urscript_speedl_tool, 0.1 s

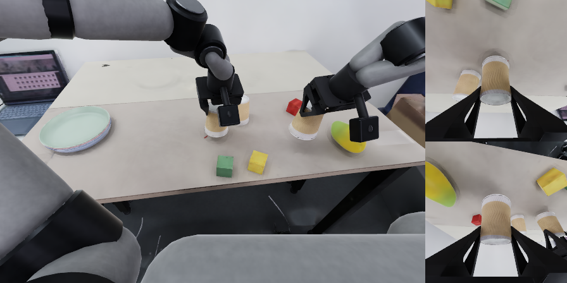R 239 271 365, -12 90 42, -97 -1 -26, 53. L 10 307 416, -6 96 26, -98 0 -20, 52. Base. Camera 406, 0 72 70, 100 0 0

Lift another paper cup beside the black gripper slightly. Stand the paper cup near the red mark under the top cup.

speedl(in_tool([-0.007, -0.002, -0.016, 0.00, 0.00, 0.00]), a=5) # right
rq_move(110) # right
speedl(in_tool([-0.015, -0.020, 0.012, -0.03, -0.01, -0.10]), a=5) # left
rq_move(114) # left
set_base([0.000, 0.000, 0.00])
